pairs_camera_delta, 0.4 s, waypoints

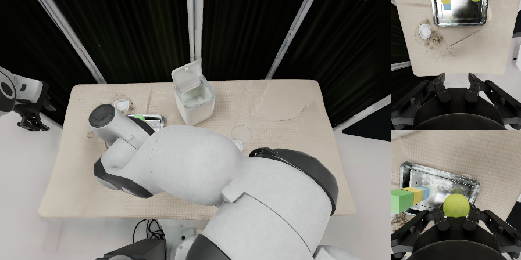R -223 90 814, 2 38 92, 24 89 -38, 64. L -511 -41 729, 1 39 92, -2 92 -39, 64. Camera 853, -1 -39 -92

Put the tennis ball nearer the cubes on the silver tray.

R: position x=-5 y=-1 z=+5 rotation rx=-0.3 ry=-0.3 rz=+0.1 grip=-40 | L: position x=+0 y=+0 z=+0 grip=-1
